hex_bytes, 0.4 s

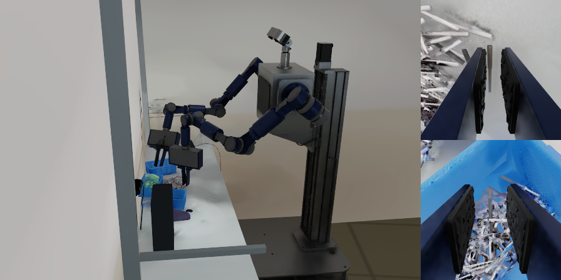R -259 809 1863, -18 82 -54, -95 1 33, 22. L -114 834 1711, -1 100 1, 92 1 -40, 10. Camera 858, 0 34 94, 100 0 0

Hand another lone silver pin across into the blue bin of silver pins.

800800800800800800BE08127F88478007FB817E38
